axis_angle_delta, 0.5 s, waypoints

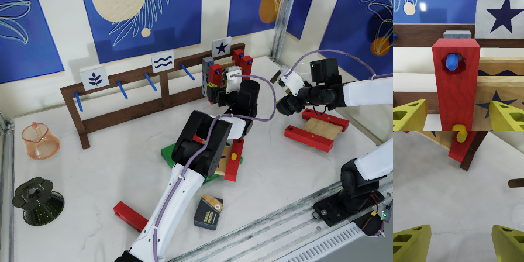R 361 -320 109, 79 9 -61, 36 -87 33, 56. L 505 -146 128, 100 3 -1, 3 -100 -1, 57. Camera -200 257 693, 65 -29 -70, -41 -91 0

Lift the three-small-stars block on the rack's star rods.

right position: 0.0 0.1 0.0; rotation: -0.09 -0.81 0.58 0.3; gripper: 5.7
left position: 0.0 0.0 0.5; rotation: -0.77 -0.49 0.41 1.0; gripper: 0.0
